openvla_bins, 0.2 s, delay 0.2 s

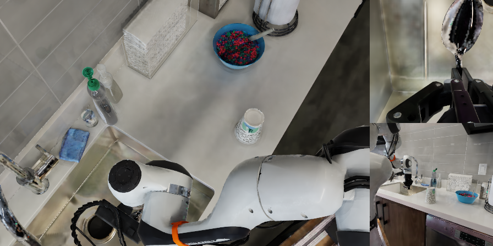R -116 232 1037, 1 37 93, -84 -50 21, 9. Camera 1062, 0 -39 -92

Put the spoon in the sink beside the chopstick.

128 137 150 127 128 129 1
